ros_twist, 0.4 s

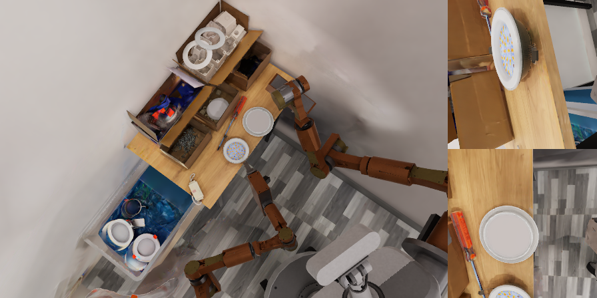R 575 -248 164, 18 -10 -98, -94 -32 -14, 84. L 449 -17 48, 86 -13 -48, -48 5 -87, 84. Camera 317 171 1295, 20 -13 -97, -56 -83 -1

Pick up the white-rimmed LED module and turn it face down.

right_twist: {linear: {x: -0.001, y: 0.003, z: 0.000}, angular: {x: 0.00, y: 0.00, z: 0.00}}
right_gripper: {position: 0.084}
left_twist: {linear: {x: 0.011, y: -0.008, z: 0.003}, angular: {x: 0.01, y: -0.02, z: -0.02}}
left_gripper: {position: 0.084}
